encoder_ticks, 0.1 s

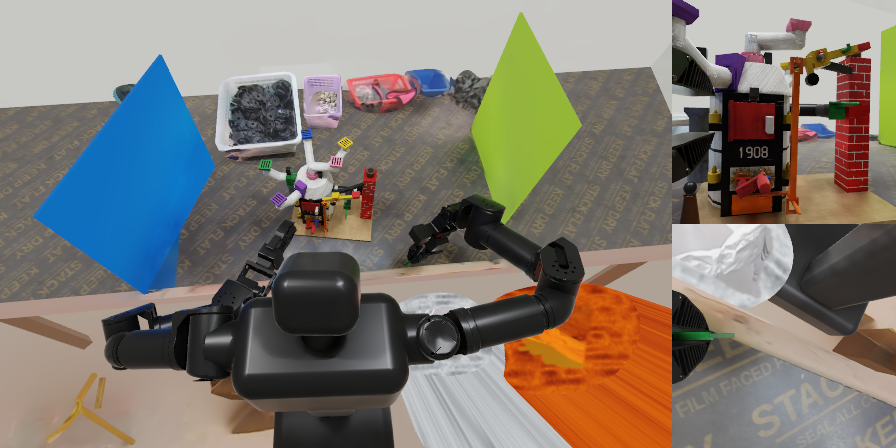R joints 76 -101 -57 -108 -18 -8 69, 333 -292 42, -20 37 -91, 89 46 -1, 6. L joints -16 67 -68 -142 -48 46 13, 415 106 141, 89 -46 -1, -1 -1 -100, 31. Camera -167 -34 1178, 49 0 -87, -3 -100 -1
2912,894,1400,816,1848,1961,2829,6,1865,2812,1280,435,1503,2568,2201,31

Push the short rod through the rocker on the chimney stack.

2916,899,1390,842,1759,1913,2810,0,1865,2812,1280,435,1503,2568,2201,32
